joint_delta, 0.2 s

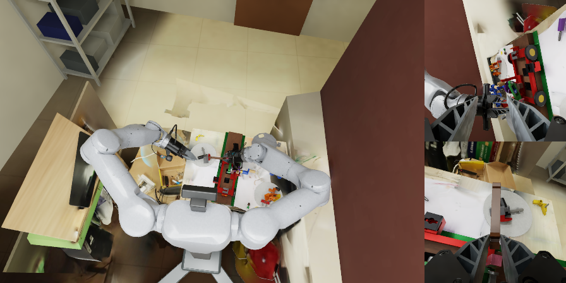R joints -4 -35 -27 -97 40 0 30, 412 -77 130, 16 67 -73, 96 6 26, 12. L joints -24 -49 64 -90 55 -38 59, 347 70 237, -26 -87 -41, 23 36 -90, 35. Camera -155 -47 1355, 48 3 -88, 10 -99 2

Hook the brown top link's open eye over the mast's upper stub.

R511526498494475452521488 L500500500500500500500501
